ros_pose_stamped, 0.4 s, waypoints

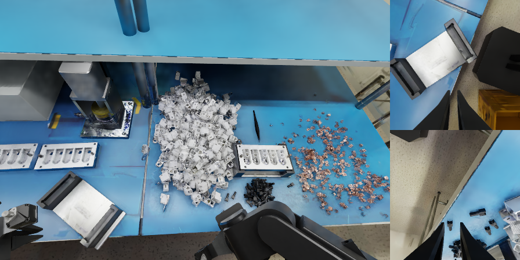R 438 -215 37, 10 -18 -98, 90 43 1, 20. L 452 205 133, 11 -32 -94, -94 -34 0, 9. Camera 432 -68 553, 50 -10 -86, -7 -99 8
right_pose: {position: {x: 0.4384, y: -0.2149, z: 0.0370}, orientation: {x: 0.532, y: 0.840, z: -0.051, w: 0.094}}
right_gripper: {position: 0.0199}
left_pose: {position: {x: 0.4520, y: 0.2047, z: 0.1333}, orientation: {x: 0.808, y: -0.564, z: 0.141, w: 0.101}}
left_gripper: {position: 0.0092}

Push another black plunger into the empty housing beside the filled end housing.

right_pose: {position: {x: 0.4394, y: -0.2165, z: 0.0288}, orientation: {x: 0.529, y: 0.842, z: -0.052, w: 0.095}}
right_gripper: {position: 0.0202}
left_pose: {position: {x: 0.4520, y: 0.2048, z: 0.1332}, orientation: {x: 0.808, y: -0.563, z: 0.141, w: 0.101}}
